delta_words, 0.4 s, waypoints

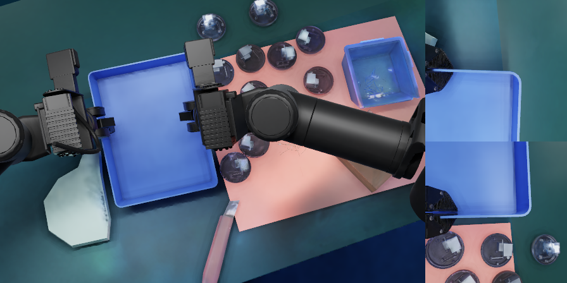R -26 979 329, -17 92 35, 97 10 22, 4. L -215 980 291, 5 97 26, 97 -11 20, 4. Camera 1046, 0 97 26, 100 0 0

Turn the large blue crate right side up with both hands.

R right 3 down 6 tipaway 1 cw 1 open 21 L left 4 down 7 near 3 tipleft 1 open 22
